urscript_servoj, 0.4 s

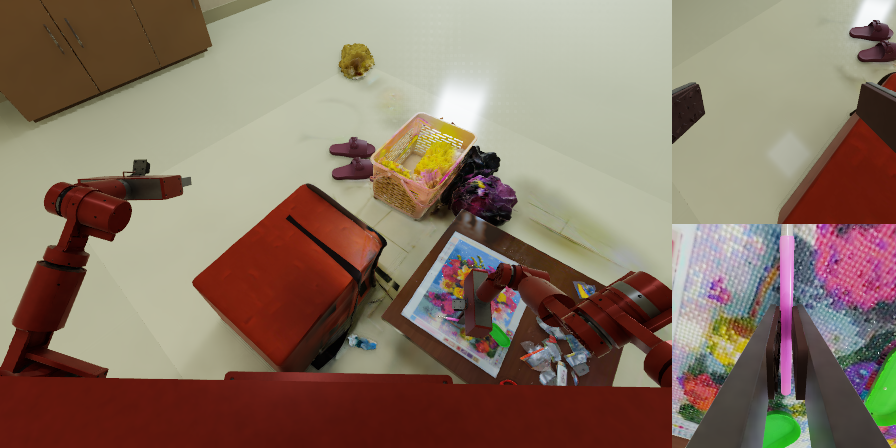R joints 144 -89 -133 13 52 45 -94, 453 -371 18, 1 0 -100, 98 -18 1, 6. L joints -104 -84 106 -107 5 72 -20, 646 419 409, 75 2 -66, 3 -100 0, 94. Torso joints 361. Base. Camera 113 -5 973, 59 2 -81, 2 -100 -1
servoj([2.5195, -1.5458, -2.3154, 0.2349, 0.9106, 0.7855, -1.6438]) # right
rq_move(239) # right
servoj([-1.8065, -1.4574, 1.8515, -1.8691, 0.0942, 1.2561, -0.3451]) # left
rq_move(0) # left
set_torso([0.361])
set_base([0.000, 0.000, 0.0000])

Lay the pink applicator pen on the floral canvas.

servoj([2.5472, -1.5530, -2.3102, 0.2741, 0.9120, 0.7836, -1.5143]) # right
rq_move(255) # right
servoj([-1.7972, -1.4577, 1.8515, -1.8604, 0.0944, 1.2430, -0.3451]) # left
set_torso([0.368])
set_base([0.000, 0.000, -0.0001])
